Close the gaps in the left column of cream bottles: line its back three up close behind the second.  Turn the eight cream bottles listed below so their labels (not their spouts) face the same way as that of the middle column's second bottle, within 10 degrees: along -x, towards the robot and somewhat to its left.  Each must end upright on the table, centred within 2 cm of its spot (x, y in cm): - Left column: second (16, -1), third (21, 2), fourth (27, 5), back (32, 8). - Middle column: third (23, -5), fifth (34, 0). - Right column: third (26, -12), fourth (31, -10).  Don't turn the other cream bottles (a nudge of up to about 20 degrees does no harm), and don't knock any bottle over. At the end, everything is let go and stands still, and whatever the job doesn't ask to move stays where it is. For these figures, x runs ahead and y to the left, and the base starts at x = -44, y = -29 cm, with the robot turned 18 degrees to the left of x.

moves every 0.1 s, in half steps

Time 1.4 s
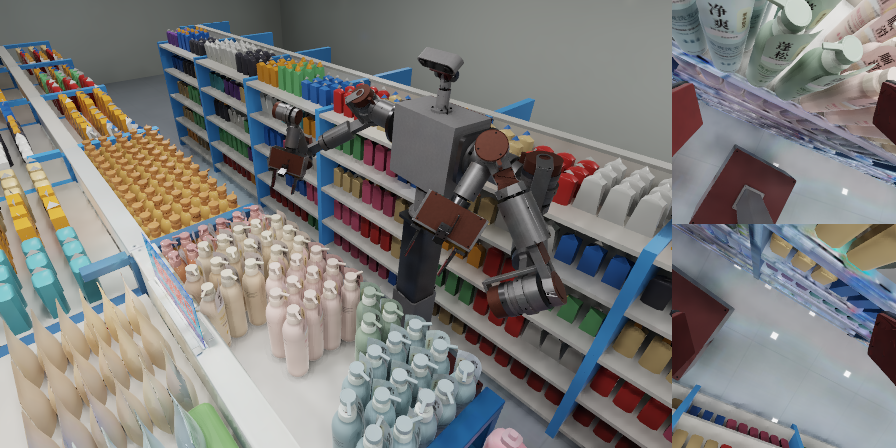C534 R443709622477596482408484535085e462703681 L551658442453583470415467542084e610649411 E500541

Le500498500
R502504504 L496498502506494499500e498492499
R501504503 L494500506510488499500e498484499
L493500507511484498500e498478499
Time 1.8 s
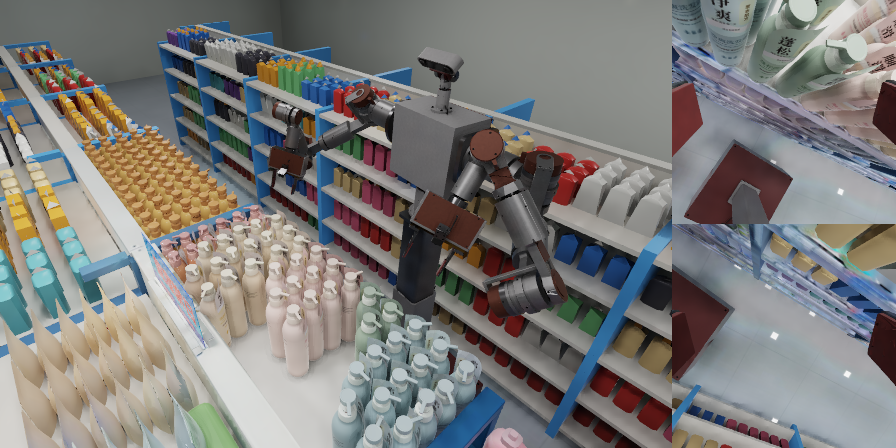C534 R443709622477596482408484535085e462703680 L550659443456585470412467535084e610647411 E500541

L494500510515480495500e497470498
L494500510519476496500e498466499
L492502509520470494500e498462499
L492502509521464492500e497456501
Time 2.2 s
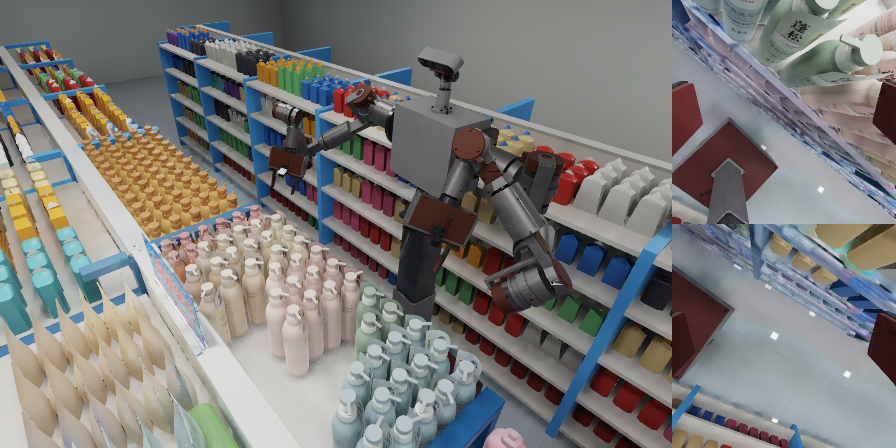C534 R443709622477596482408484535085e462703680 L549660445466591474406468511084e609639411 E500541

L492500509521458492500e497452501
L493500507523454493500e499450502
L493498507523450493500e501450503
L492496505521446492500e502448504
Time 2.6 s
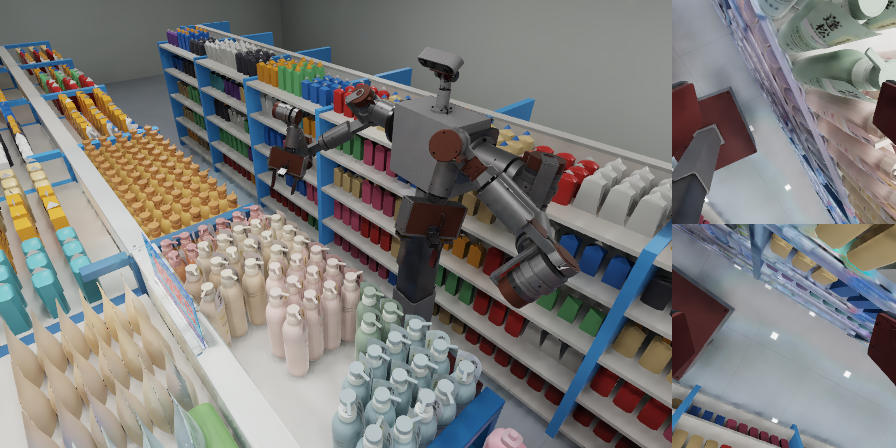C534 R443709622477596482408484535085e462703680 L548661447480596480407475471084e609629411 E500541

L492494505520444494500e501448506
L492492502520440494500e504450505
L491490499518440495500e506452506
L490488496517440496500e506454506
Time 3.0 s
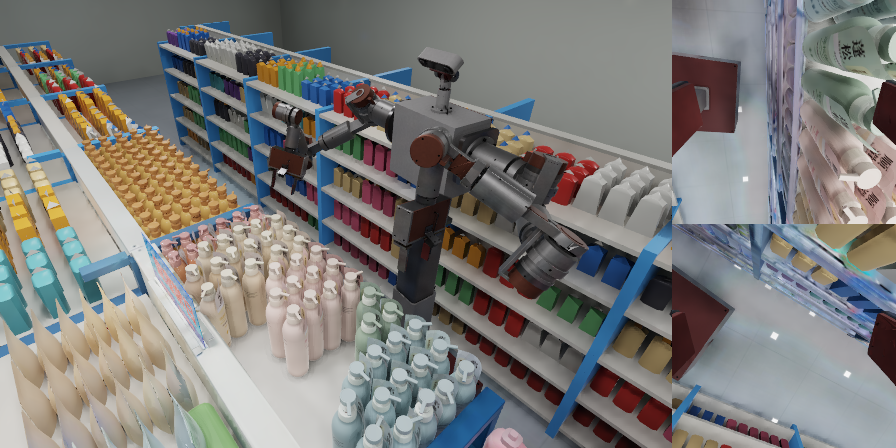C534 R443709622477596482408484535085e462703680 L546661447493599487430486430084e610619412 E500541

L489486495515440498500e507458507
L489486495514444497500e507460507
L490486494512448496500e506462509
L488484493510452499500e506468506
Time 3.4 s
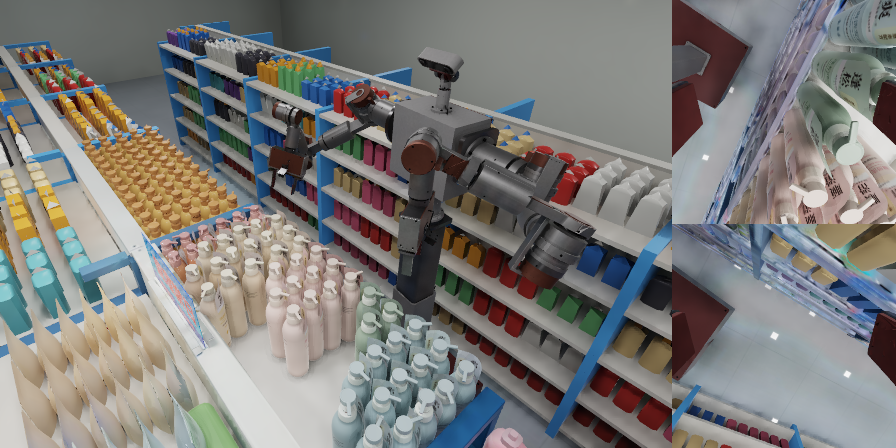C534 R443709622477596482408484535085e462703680 L544659445500600495464495407084e611611414 E500541

L488484493509458501500e506474506
L490486494507468500500e504478505
L490490496504478500500e502484504
L494492498502486501500e501490503
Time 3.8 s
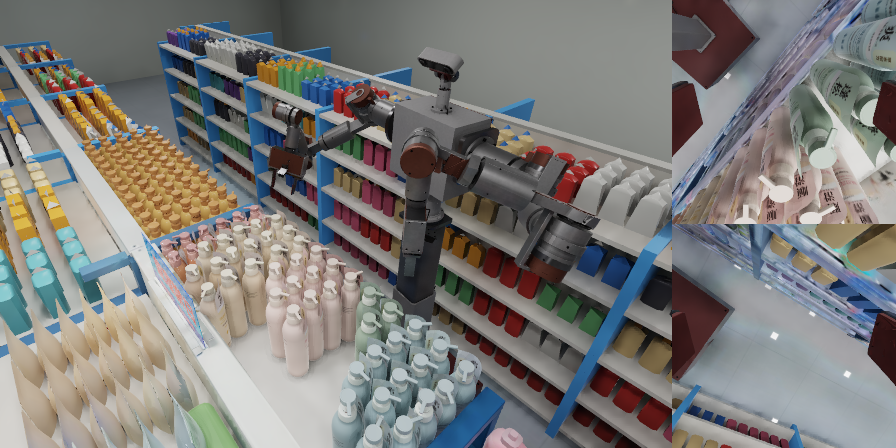C534 R443709622477596482408484535085e462703680 L543657444501600499485499401084e612608415 E500541

L497494501e502496501
L497496501
L497496501
L497496501
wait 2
B504497495
B508494489
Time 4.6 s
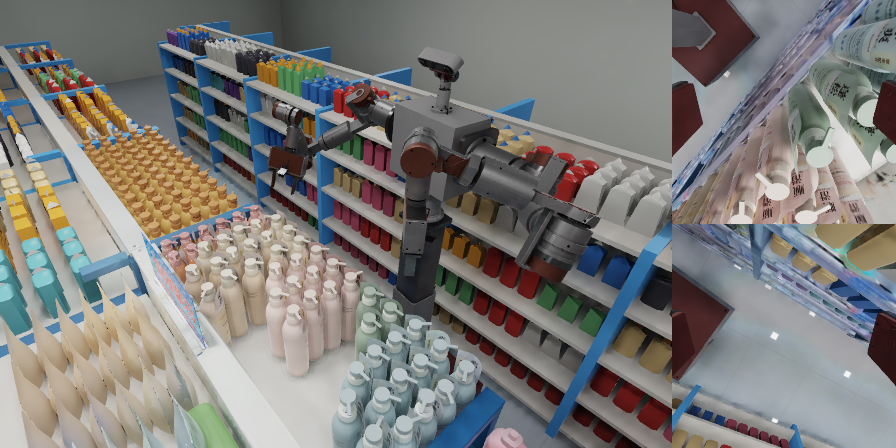C534 R443709622477596482408484535085e462703681 L542657444501600499487499401084e611607415 E500541

B512491485
B514488481
B515487479
B515487478
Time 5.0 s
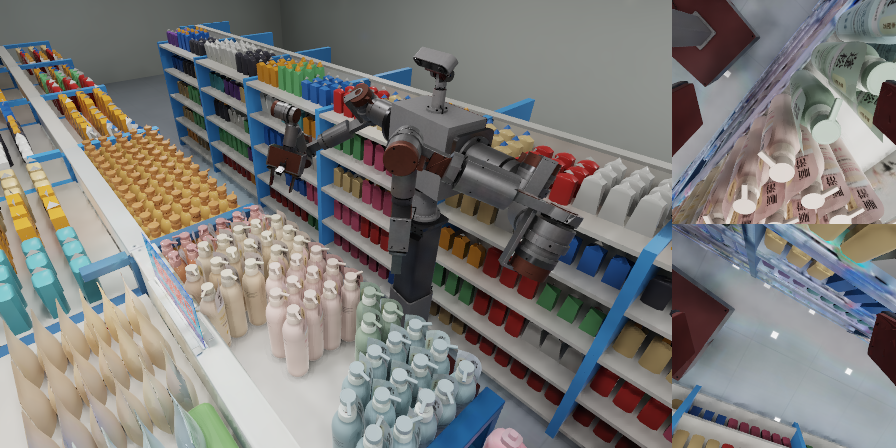C534 R440709627476596483409484538085e461703685 L534657446501600499484499401084e603607415 E500541

B515487478
B516487478
B516487478
B516487478
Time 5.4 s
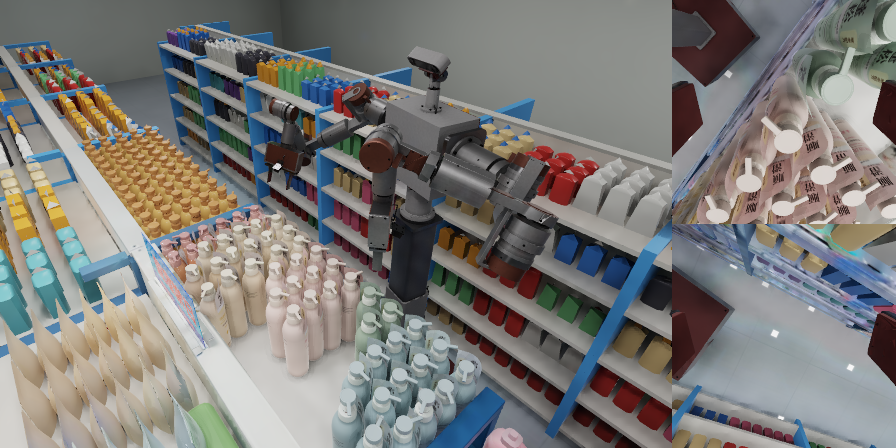C534 R437709633476596484410484541085e460703691 L524657449501600499480499402084e591607415 E500541

B516487478
B515487477
B515487477
B515487477
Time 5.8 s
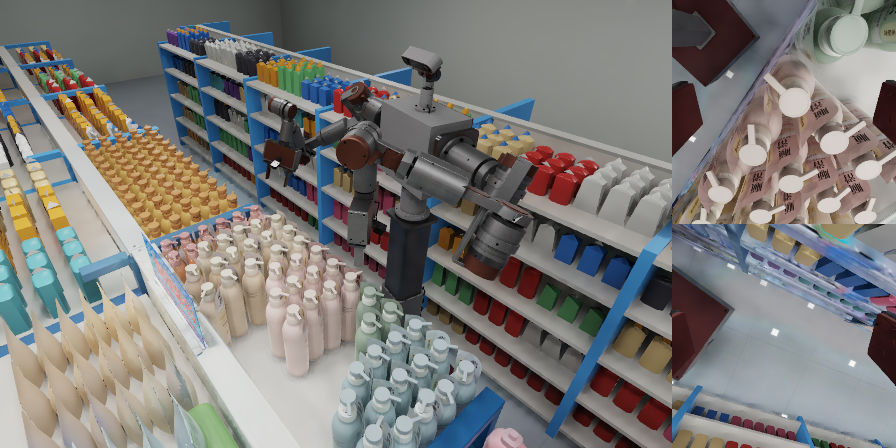C534 R434709640475596485412484545085e459703696 L513657452501600499476499403084e580607416 E500541

B516487478
B516487478
B516487478
B516487478
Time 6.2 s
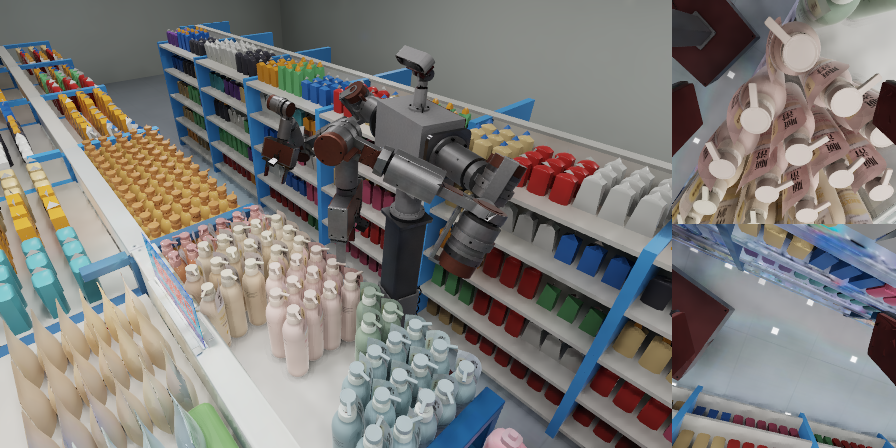C534 R431709646475596486413484548085e459703701 L505657455501600499473499404084e570607417 E500541

B516488477
B515488477
B515488477
B515487477
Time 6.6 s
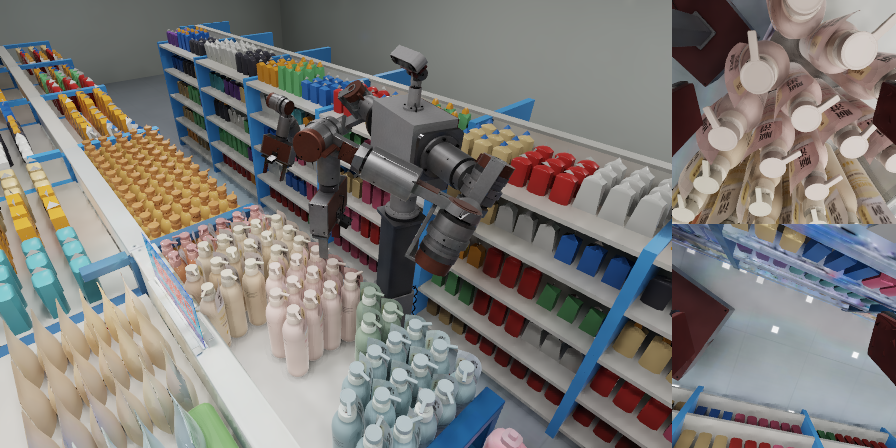C534 R429709654474596487416484551085e458703707 L493657460500600499468499405084e557607418 E500541

B516487478
B516487478
B516487478
B516487478
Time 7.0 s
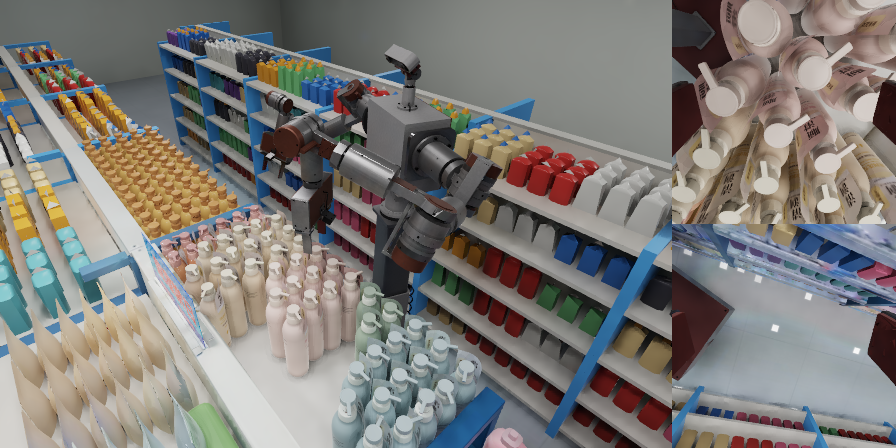C534 R427709660474596488417484554085e458703713 L485657464500600499465499406084e547607420 E500541

B516488478
B516488478
B516488477
B515487477
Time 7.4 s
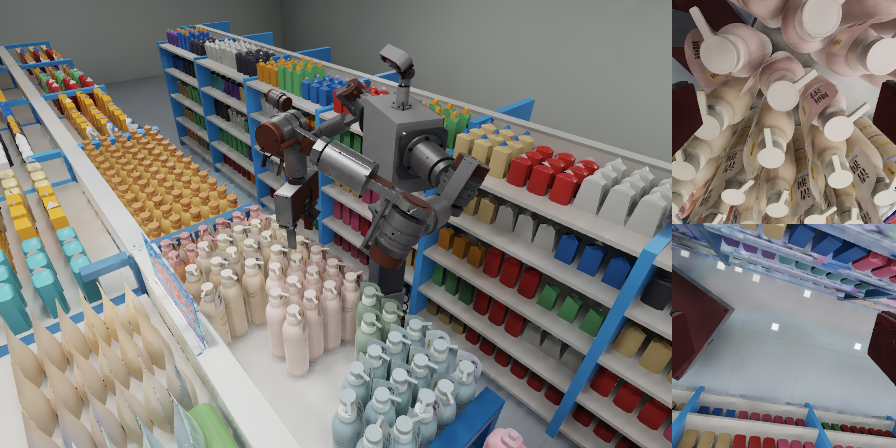C534 R425709667473596489420484558085e459703719 L474657469500600499461499408084e534607423 E500541

B515487478
B515487478
B516488478
B516488478
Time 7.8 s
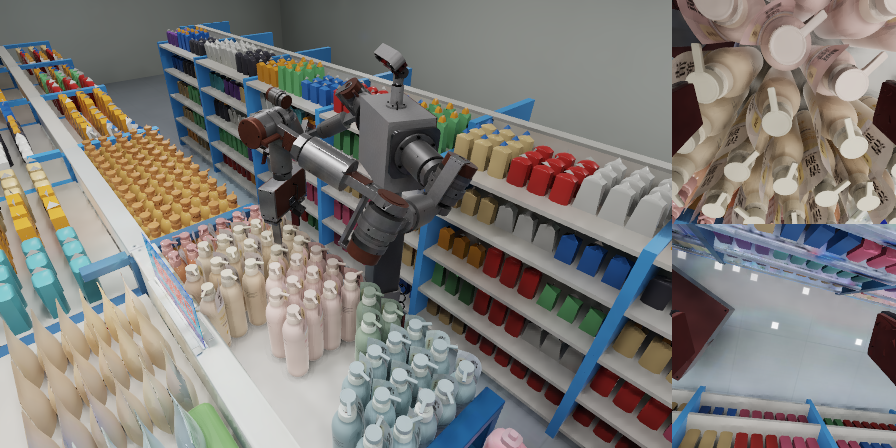C534 R423709674473596490422484561085e459703724 L465657475500600499458499409084e523607426 E500541

B512491483
B508494489
B505497493
hold
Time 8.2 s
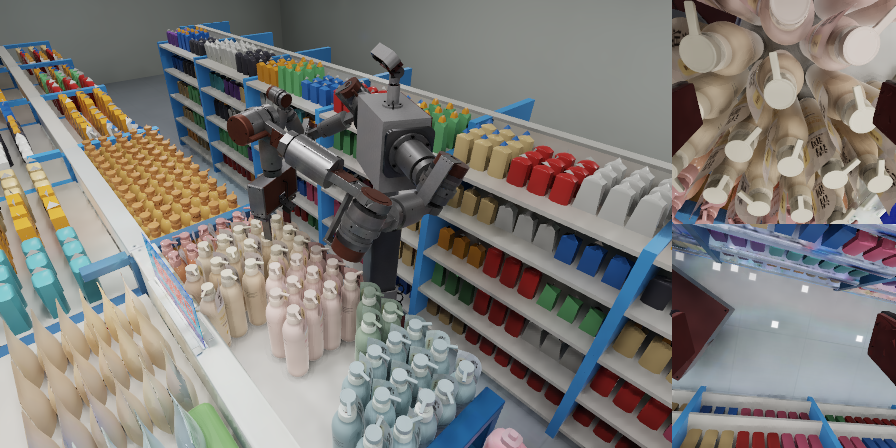C534 R423709679472596491424484563085e460703728 L459657478500600499455499411084e516607428 E500541

hold
hold
hold
L495512505502500500460
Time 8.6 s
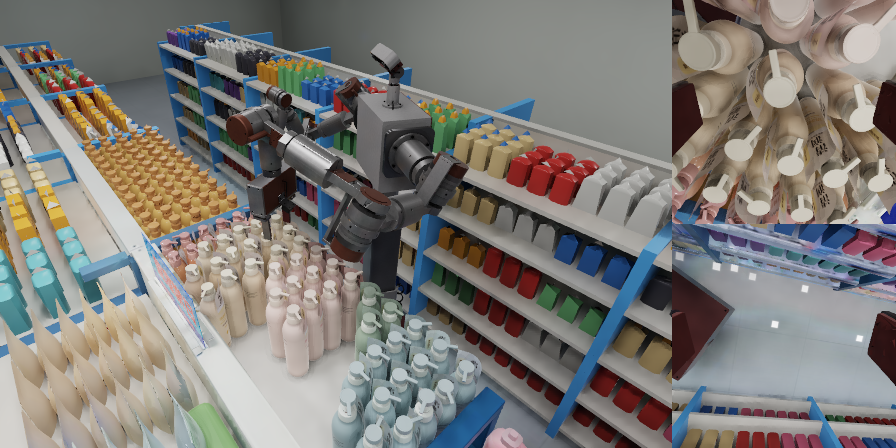C534 R423709679472596491424484563085e460703728 L459657478500600499455499411084e516607428 E500541

L492526508502500500460
L486544515500502498476
L481558520500502498492
L486550517
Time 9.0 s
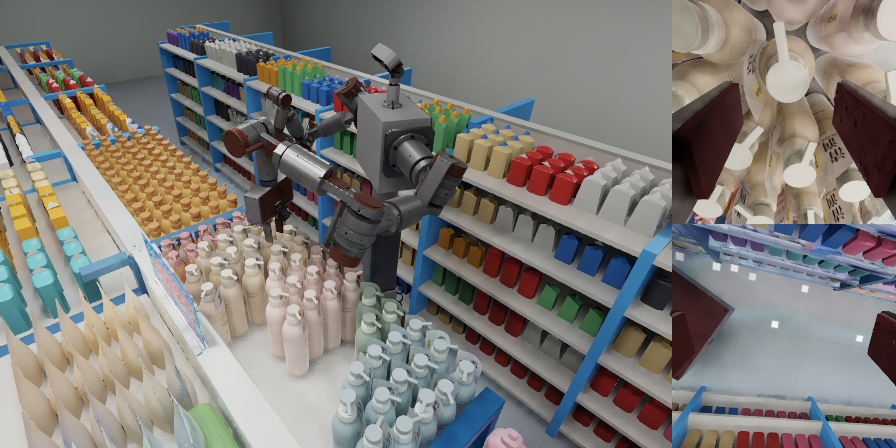C534 R423709679472596491424484563085e460703728 L456665481500600500455500411043e513611428 E500541

L489536512
L494518507
L500506502
hold
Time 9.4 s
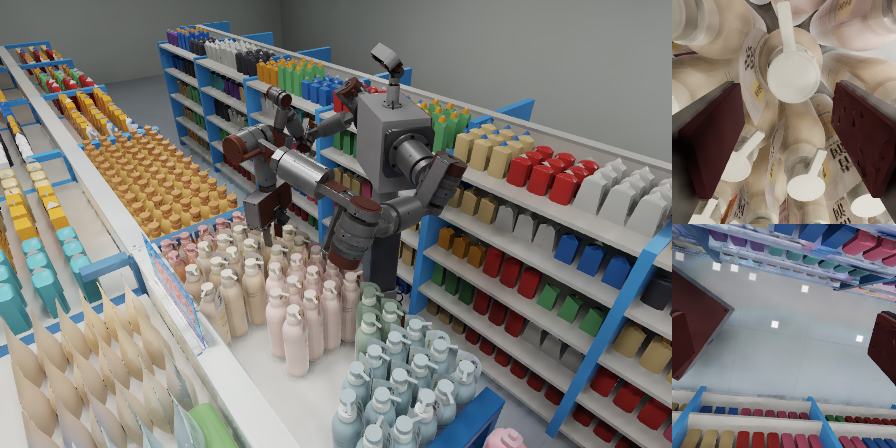C534 R423709679472596491424484563085e460703728 L455669483501600500455500411042e512613428 E500541

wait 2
L503508495
L509516488
L506526491
L500534498
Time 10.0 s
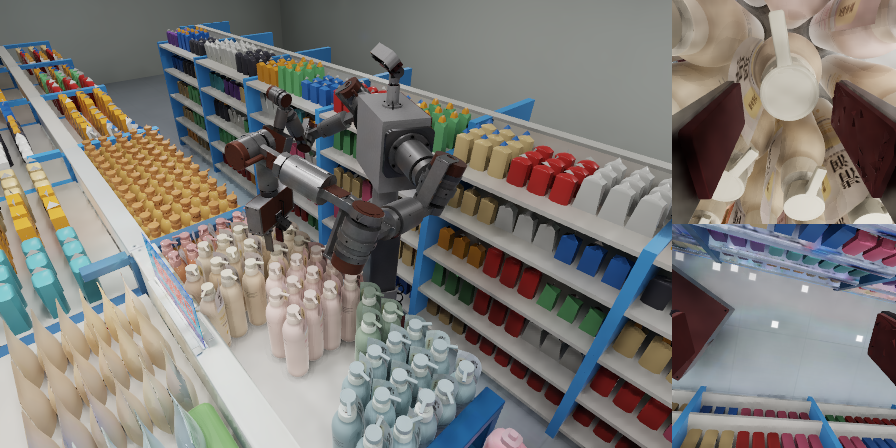C534 R423709679472596491424484563085e460703728 L456674481500600500454500411042e513615427 E500541

L500538500
L502538500
L502528500
L500514500
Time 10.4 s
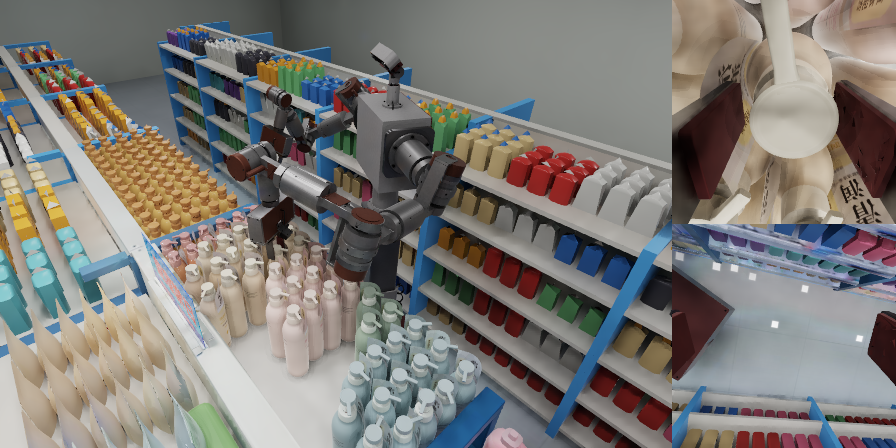C534 R423709679472596491424484563085e460703728 L456680482501600500454500411042e513618426 E500541

L500508500498502500480
L500504498498502500480
L500488500500500500490
L500474500500500500491
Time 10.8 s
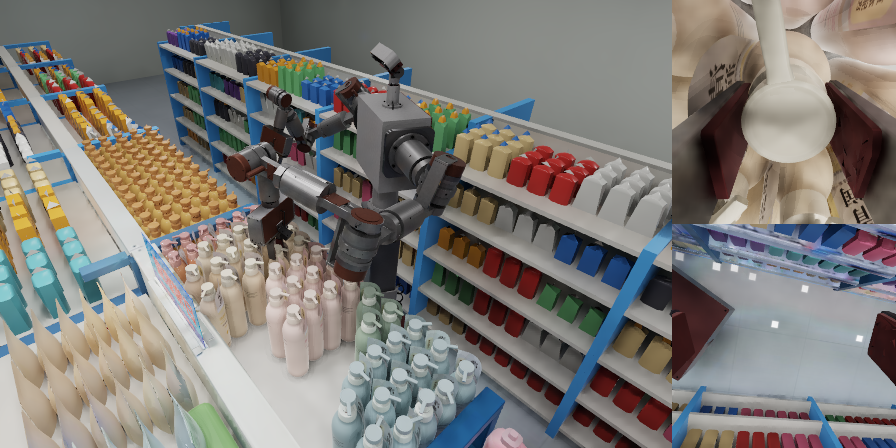C534 R423709679472596491424484563085e460703728 L456680481501600499454500411032e513618426 E500541

L500482500500500500491
L500494500
hold
hold
L500498502500518500490
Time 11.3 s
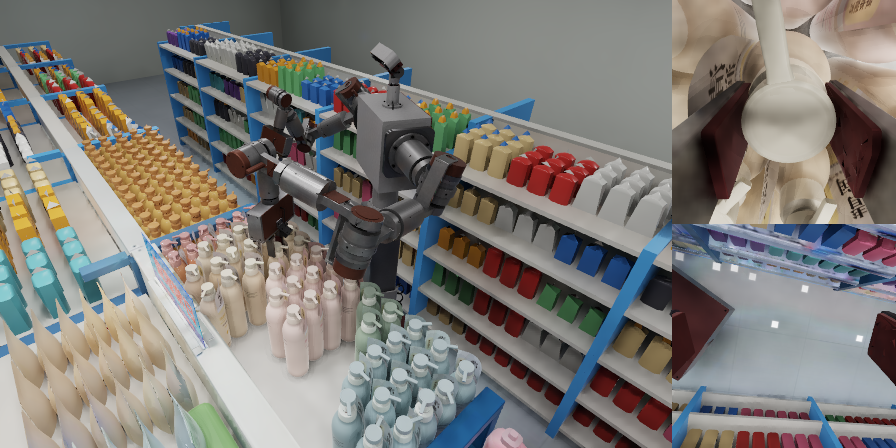C534 R423709679472596491424484563085e460703728 L456678481501600499452500412032e513617427 E500541

L501500502500534500490
L501500502500554502490
L501500504500572500490
L501500504500574500490
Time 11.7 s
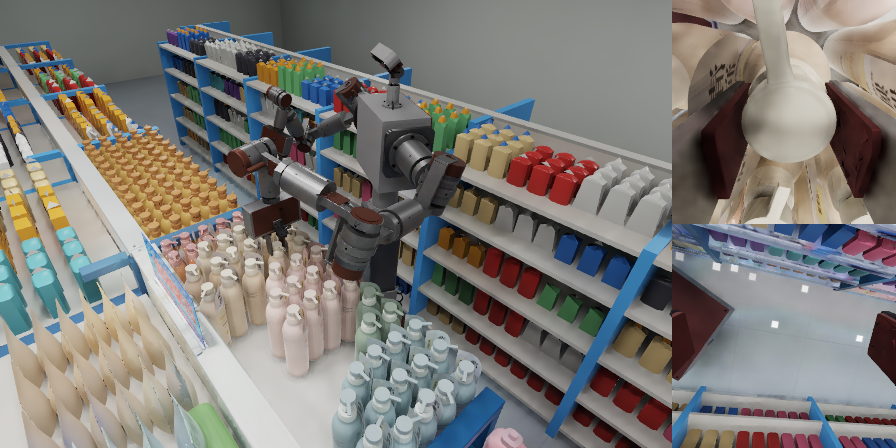C534 R423709679472596491424484563085e460703728 L456678482500600500422500437032e513618427 E500541

L501500504500574500490
L500504502500558500490
L500508502500540500490
L501514502500520500490
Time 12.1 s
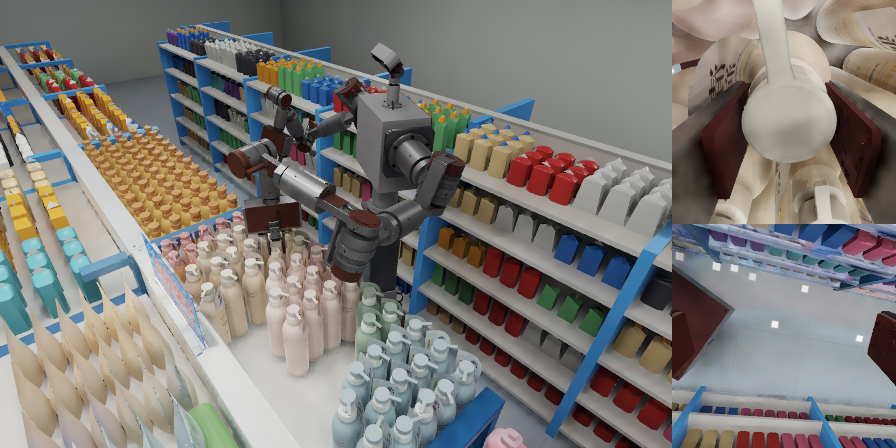C534 R423709679472596491424484563085e460703728 L456679483500600500402500478032e512620427 E500541

L502520500
L500514500500500500514
L500506500500500500510
hold
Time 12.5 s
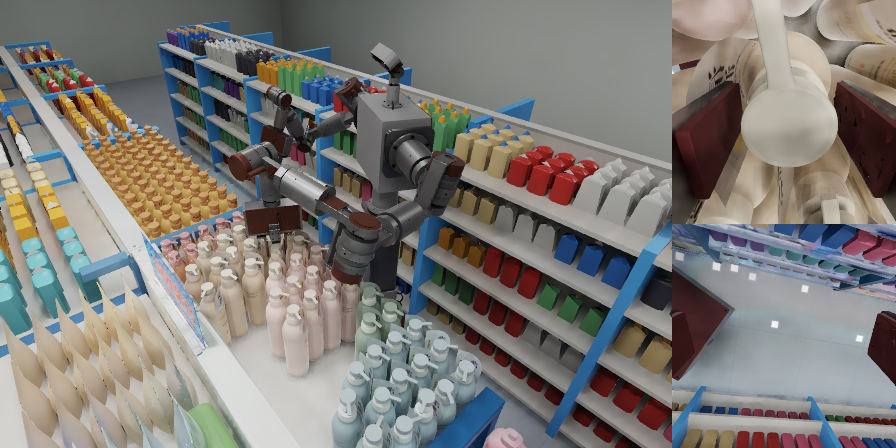C534 R423709679472596491424484563085e460703728 L456681483500600500402500480042e512621426 E500541

hold
hold
hold
L500480500
L500462500
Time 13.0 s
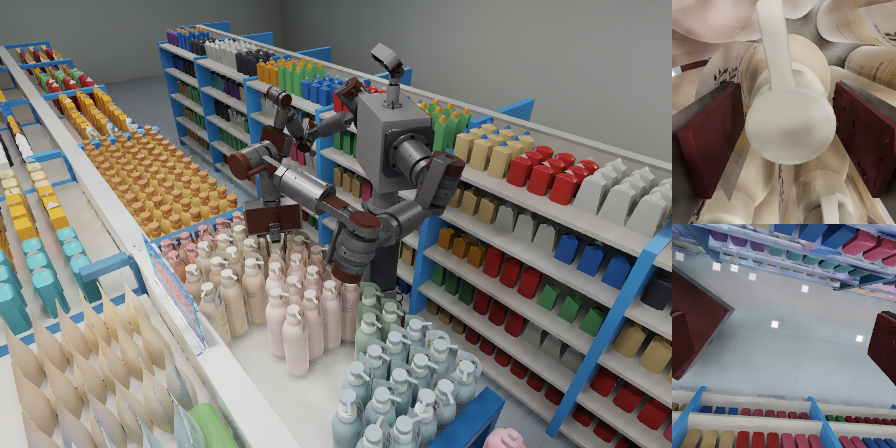C534 R423709679472596491424484563085e460703728 L456679483500600500402500479042e512620427 E500541

L498450500
L500442500
L480448479500468500500
L457460455500436500500
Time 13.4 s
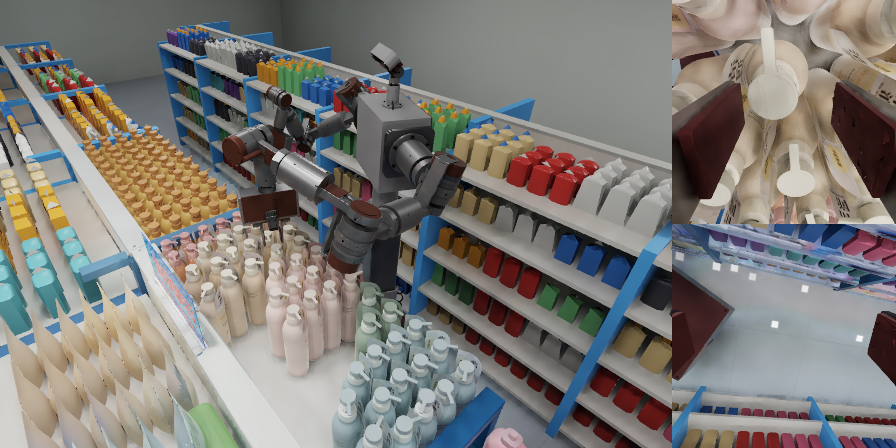C534 R423709679472596491424484563085e460703728 L453668480500600500407500463042e512615428 E500541

L448480442500416500500
L446494440500406500500
L453498448500406500500
L456500453500402500500
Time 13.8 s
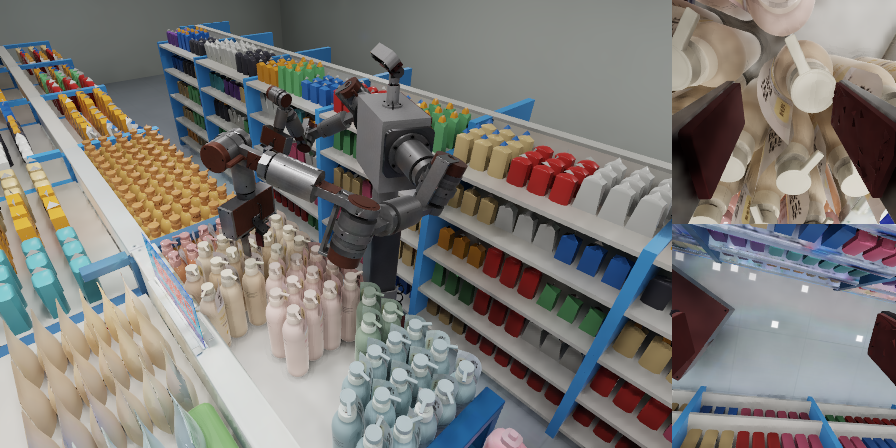C534 R423709679472596491424484563085e460703728 L444667469500600500447500415042e511612429 E500541

L477514474500430500500
L493530494500452500500
L500520500500476498500
L500504498
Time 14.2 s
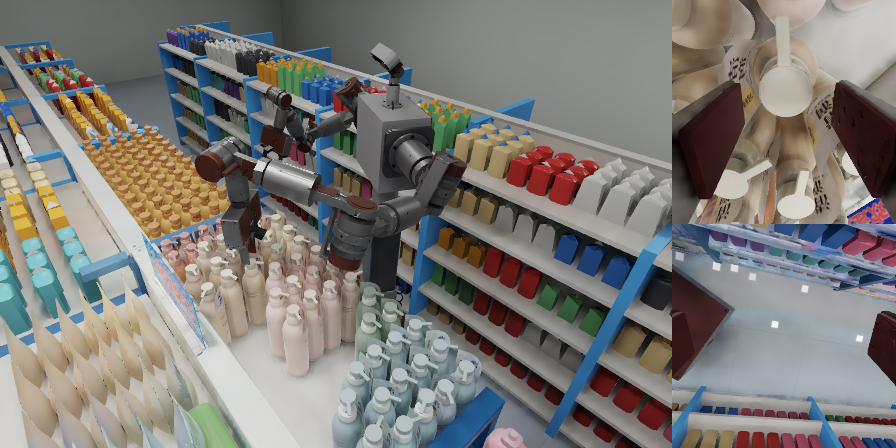C534 R423709679472596491424484563085e460703728 L440671465501600500485500401042e510613430 E500541

hold
hold
hold
L501516504500502502500
L501532506
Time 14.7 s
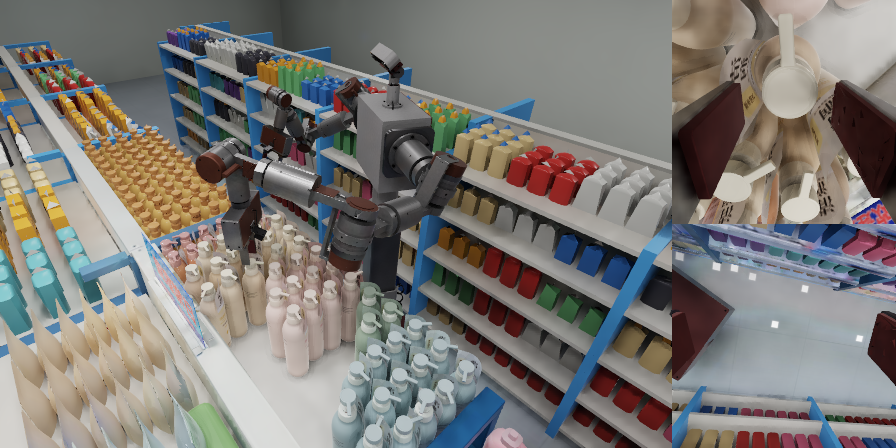C534 R423709679472596491424484563085e460703728 L440671466500600500484500401042e510614430 E500541

L500542502
L500544498
L500532498
L500520500
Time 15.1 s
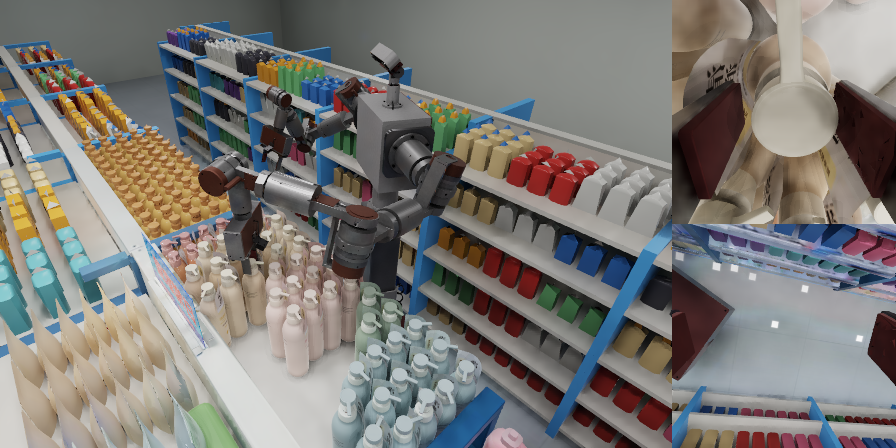C534 R423709679472596491424484563085e460703728 L440680466500600500484500401042e511618428 E500541

L500510500498500500480
L500506500498500500480
L500488500500500500490
L500472500500500500491
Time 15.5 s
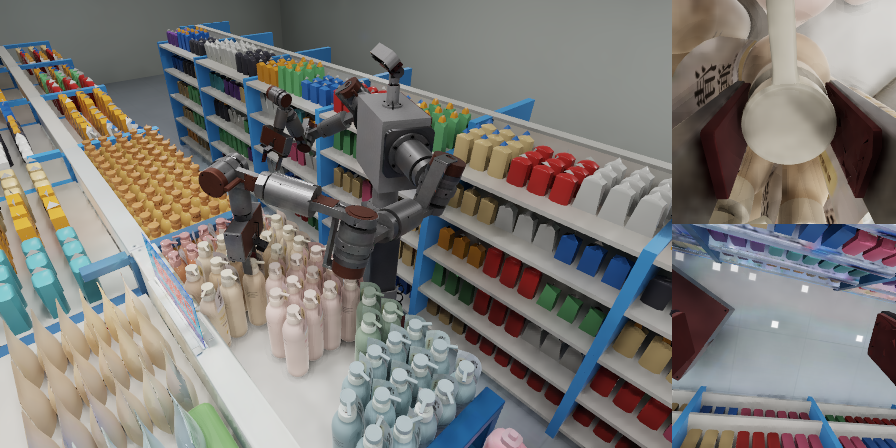C534 R423709679472596491424484563085e460703728 L440680466500600499484499401032e510618428 E500541

L500480500500500500491
L500494500
hold
hold
L501500504500516500490
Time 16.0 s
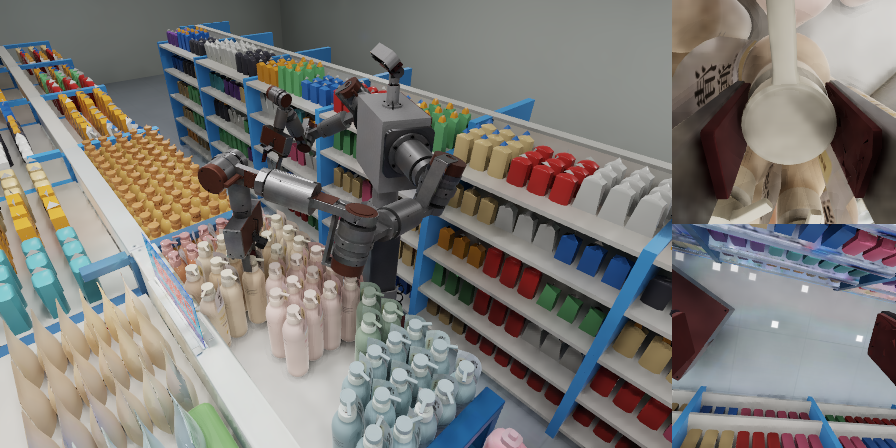C534 R423709679472596491424484563085e460703728 L440678466500600499481499402032e510617429 E500541

L504500507500534500490
L508498510500556500490
L509498514500572500490
L508500516500574500490
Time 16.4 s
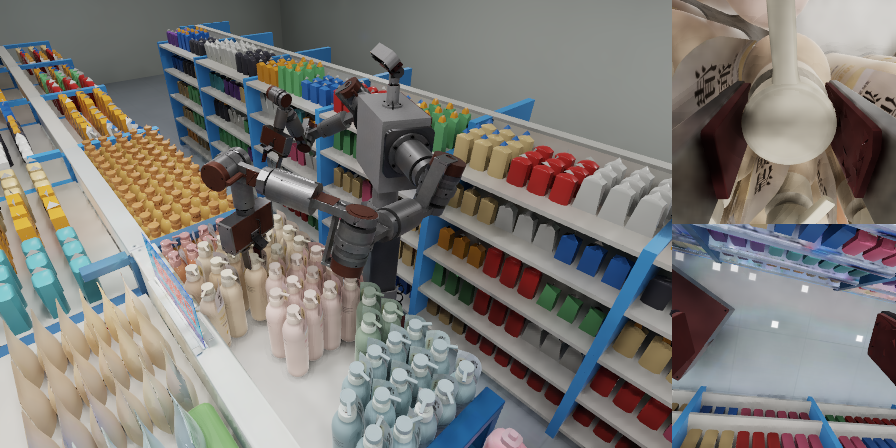C534 R423709679472596491424484563085e460703728 L442678469500600500440500420032e510618428 E500541

L510500517500574500490
L510500517500574500490
L510500517500576500490
L507504512500560500490
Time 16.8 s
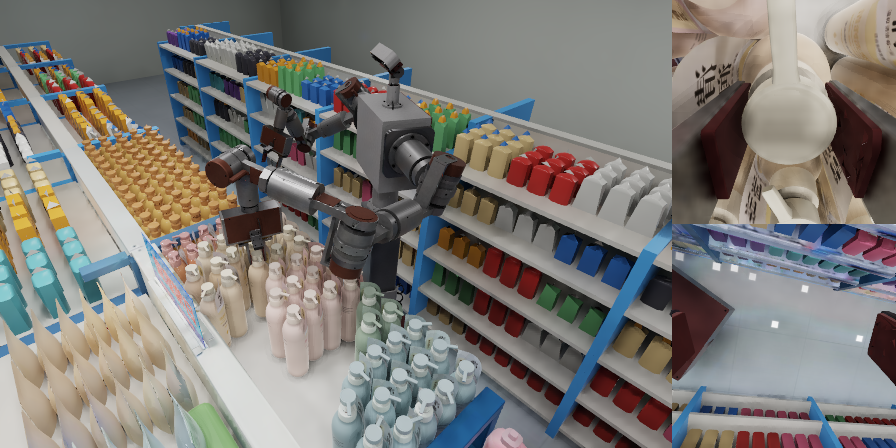C534 R423709679472596491424484563085e460703728 L444678472500600500406500465032e510619428 E500541

L506508508500540500490
L503514505500520500490
L500520502
L500514500500500500514
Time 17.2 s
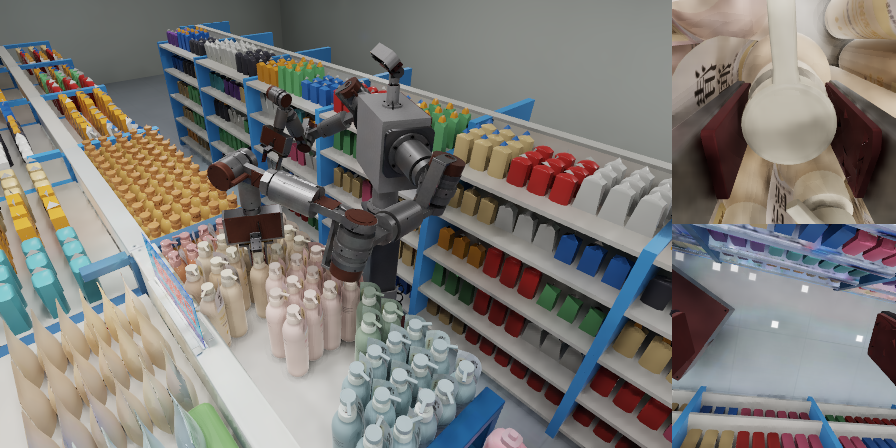C534 R423709679472596491424484563085e460703728 L445681473500600500402500479036e510620428 E500541

L500506500500500500510
hold
hold
hold
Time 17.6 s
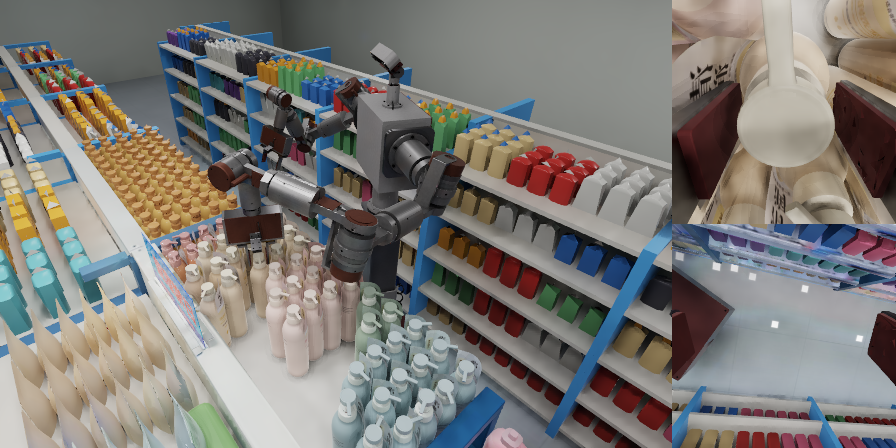C534 R423709679472596491424484563085e460703728 L445681473500600500402500479042e510620428 E500541

hold
L500482500
L500462500
L500448500
L500440500
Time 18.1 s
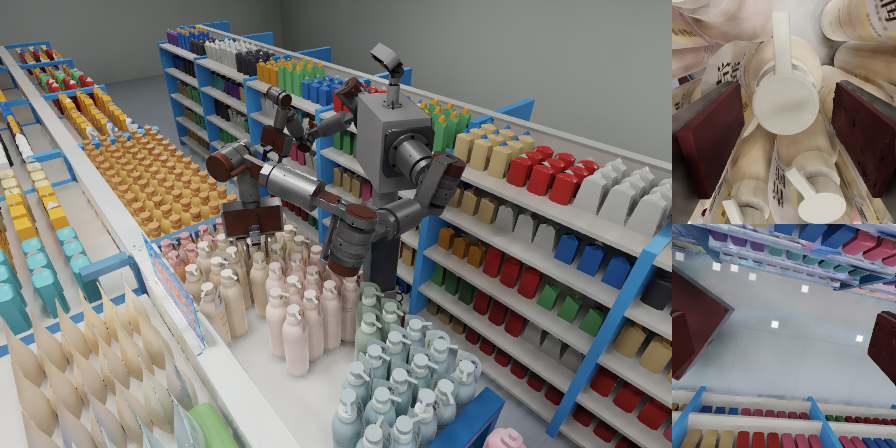C534 R423709679472596491424484563085e460703728 L445674473500600500402500478042e510617429 E500541

L477448476500478500500
L454462452500458500500
L442480441500446500500
L437494436500440500500
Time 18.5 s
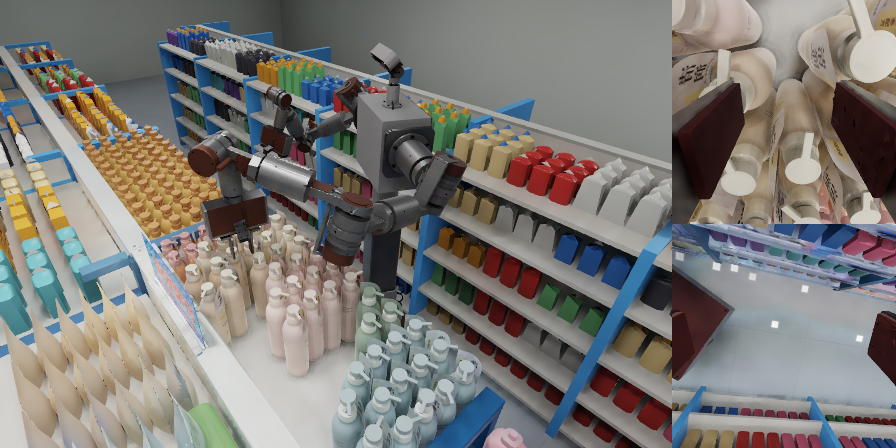C534 R423709679472596491424484563085e460703728 L435667462500600500415500448042e507612433 E500541

L442500441500438500500
L452500452500438500500
L473514473500452500500
L493530494500468500500
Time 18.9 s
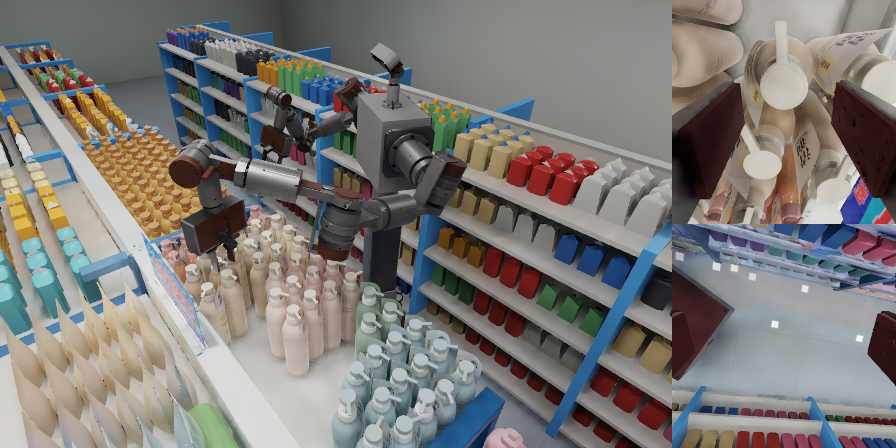C534 R423709679472596491424484563085e460703728 L427667454500600499440499420042e503612436 E500541

L500522500500486500500
L500506500
hold
hold
L500514500
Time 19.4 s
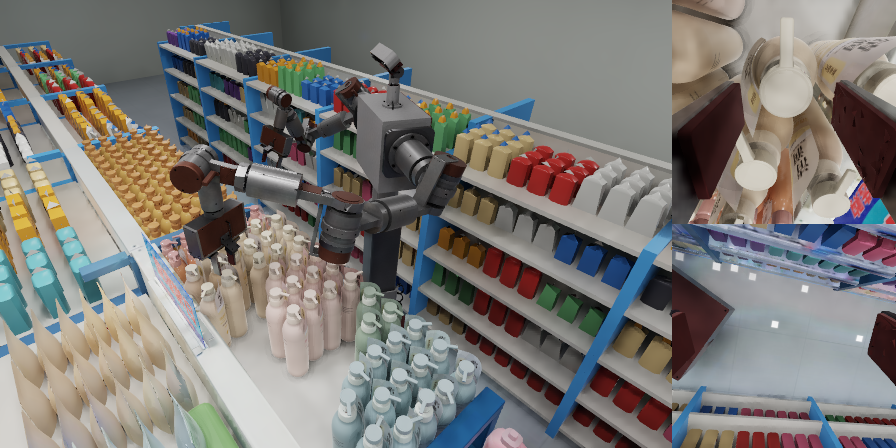C534 R423709679472596491424484563085e460703728 L427671454500600500446500416042e503614436 E500541

L500530502
L500542502
L500546500
L502534499
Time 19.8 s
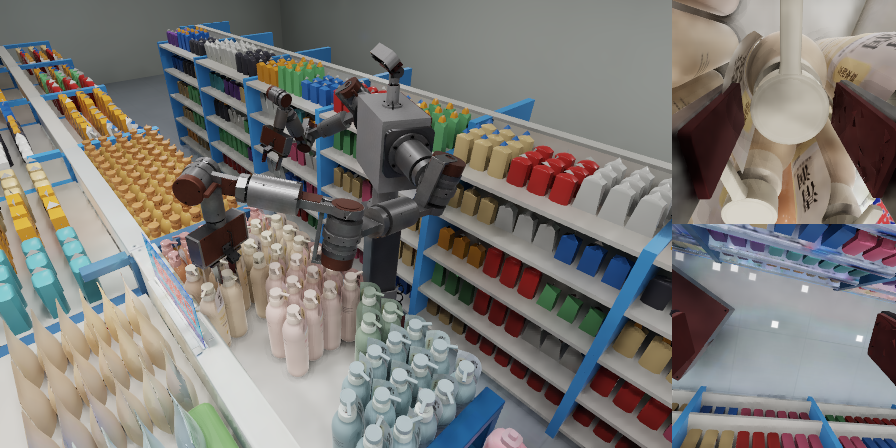C534 R423709679472596491424484563085e460703728 L427679455500600500445500416042e504617434 E500541

L500520500
L500510500500500498480
L500506500500500498480
L500488500500500500490
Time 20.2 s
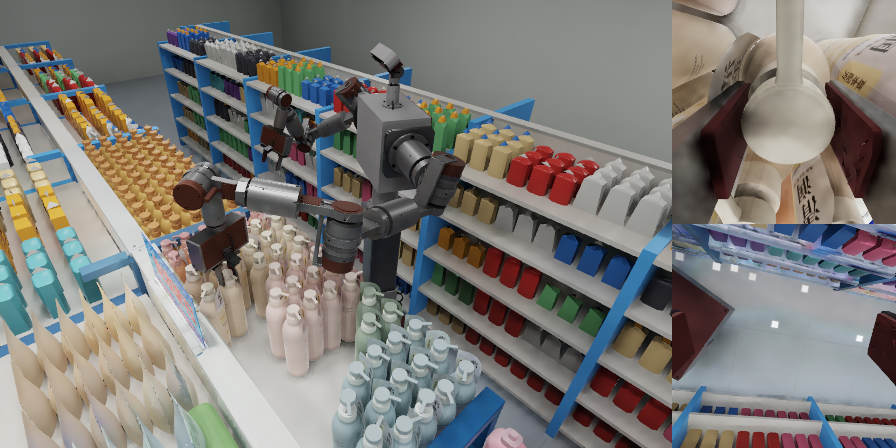C534 R423709679472596491424484563085e460703728 L427681454500600500446500416032e504618434 E500541

L500472500500500500491
L502482499500500500491
L500494500
hold
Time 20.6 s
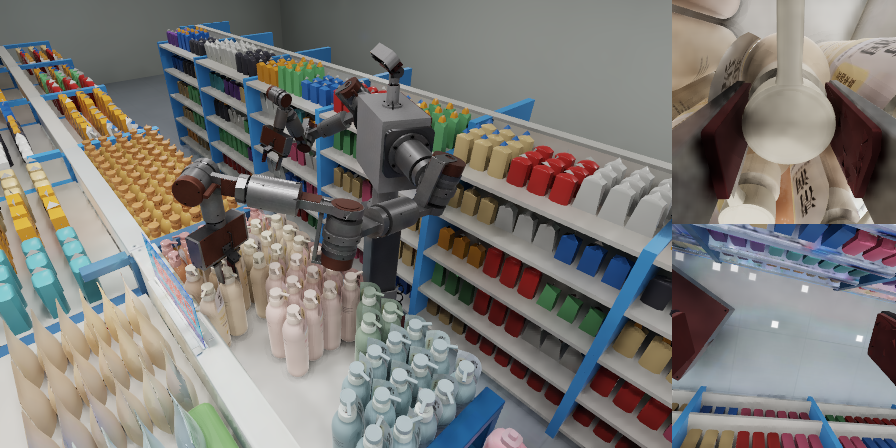C534 R423709679472596491424484563085e460703728 L427678454501600500446500416032e504617434 E500541

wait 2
L504500507500512500490
L509500512498526500490
L516498518498542500490
L519498523500554500490
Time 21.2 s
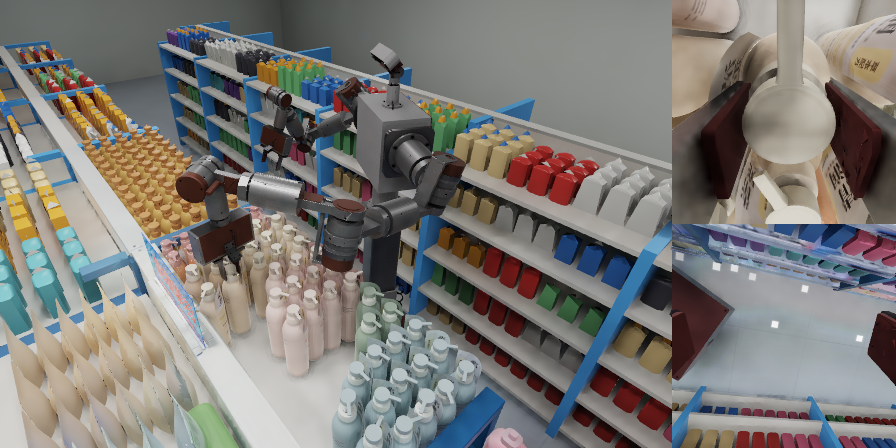C534 R423709679472596491424484563085e460703728 L429678457501600499426500432032e504617434 E500541

L521500524500558500490
L521500524500556500490
L516504518500544500490
L511508513500532500490
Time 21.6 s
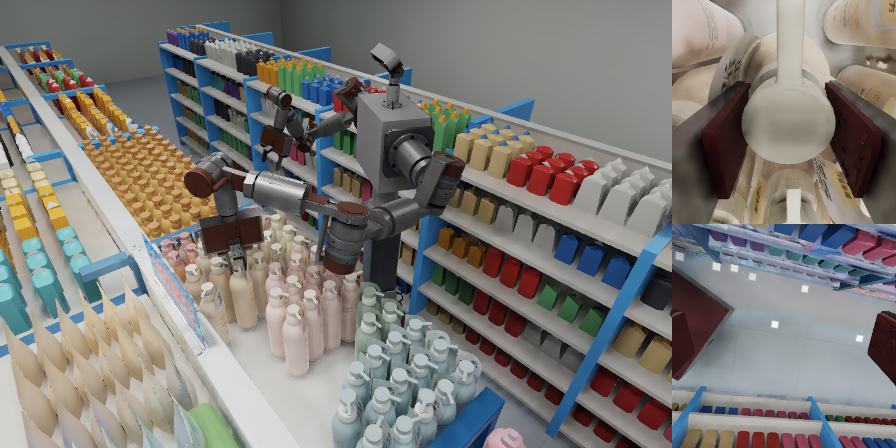C534 R423709679472596491424484563085e460703728 L433679462501600499407500464032e506618432 E500541

L507514506500516498490
L502518500
L500512500500500500514
L500506500500500500510
